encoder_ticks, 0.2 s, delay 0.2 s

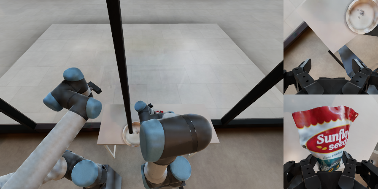R joints -172 -83 139 -142 -122 -9, 351 -201 119, 2 -54 -84, 31 -80 51, 54. L joints -204 -117 116 -89 -91 18, 326 246 375, 0 -1 -100, -67 -74 1, 85. Camera -104 -31 1044, 62 -4 -78, -5 -100 1
90,1101,3633,430,654,1940,54,-273,718,3369,1033,1016,2252,85

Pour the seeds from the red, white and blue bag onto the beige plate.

-98,1175,3752,-13,787,1819,15,-273,718,3369,1033,1016,2252,85
